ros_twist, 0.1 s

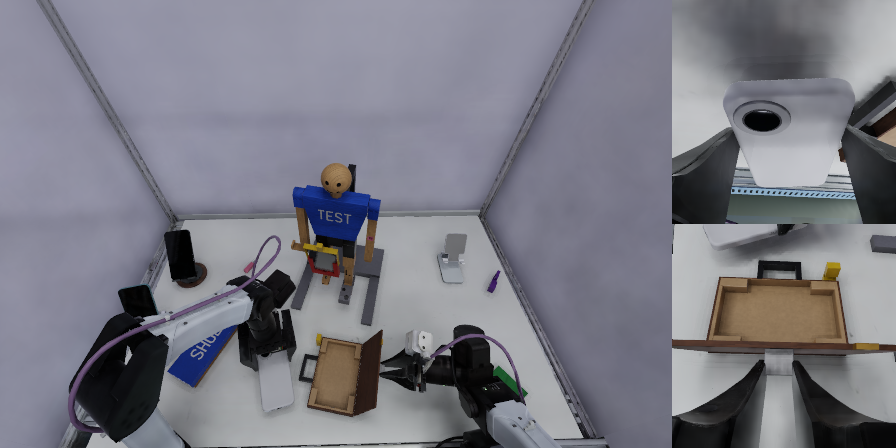R 171 -131 105, 22 95 -21, 98 -21 3, 20. L 218 136 51, 1 0 -100, 24 -97 0, 73. Camera -79 -18 836, 69 -1 -72, -2 -100 0

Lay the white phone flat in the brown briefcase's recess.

right_twist: {linear: {x: 0.000, y: 0.000, z: 0.000}, angular: {x: 0.00, y: 0.00, z: 0.00}}
right_gripper: {position: 0.013}
left_twist: {linear: {x: 0.014, y: -0.114, z: 0.064}, angular: {x: -0.07, y: 0.00, z: -0.31}}
left_gripper: {position: 0.032}
